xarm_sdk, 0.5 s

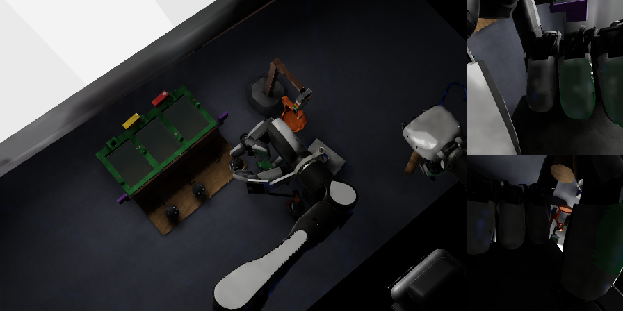R 240 -288 90, 5 25 -97, -96 28 3, 19, tips 29 95 69, 32 49 73, 19 75 5, 35 73 -7, 50 72 -24. L 460 16 74, 30 57 -77, 87 -49 -2, 27, tips 39 -104 66, 38 -52 69, 19 -76 8, 34 -74 -5, 46 -74 -24. Camera 274 178 1218, 17 -14 -97, -62 -78 0
right.set_servo_cartesian([240.3, -288.0, 89.7, 178.4, 14.4, -106.9])
right.set_gripper_position(172)
right.move_thumb(29.5, 95.2, 68.7)
right.move_index(31.8, 49.4, 73.3)
right.move_middle(19.3, 75.4, 5.0)
right.move_ring(35.3, 73.0, -7.2)
right.move_little(49.7, 72.2, -24.1)
left.set_servo_cartesian([460.0, 16.4, 73.6, -178.6, -39.9, 60.1])
left.set_gripper_position(239)
left.move_thumb(38.5, -104.2, 65.9)
left.move_index(37.8, -51.7, 68.5)
left.move_middle(19.2, -75.9, 8.1)
left.move_ring(34.0, -73.5, -5.4)
left.move_little(45.8, -73.7, -24.1)

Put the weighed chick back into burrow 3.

right.set_servo_cartesian([240.3, -287.8, 89.7, 178.4, 14.5, -106.8])
right.set_gripper_position(0)
right.move_thumb(30.1, 95.7, 68.5)
right.move_index(31.8, 49.5, 73.3)
left.set_servo_cartesian([472.6, 31.7, 56.2, -179.3, -39.7, 81.5])
left.set_gripper_position(0)
left.move_index(37.8, -51.6, 68.5)
